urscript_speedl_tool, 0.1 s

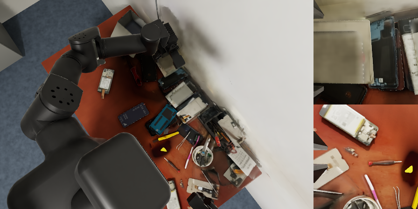R 184 919 -282, -20 96 20, 70 0 71, 23. L 46 947 412, 0 100 0, -88 0 -48, 100. Camera 1048, 0 99 16, 100 0 0

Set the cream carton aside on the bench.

speedl(in_tool([0.000, 0.000, 0.000, 0.00, 0.00, 0.00]), a=5) # right
rq_move(197) # right
speedl(in_tool([-0.003, 0.004, 0.004, 0.00, 0.00, 0.00]), a=5) # left
rq_move(87) # left
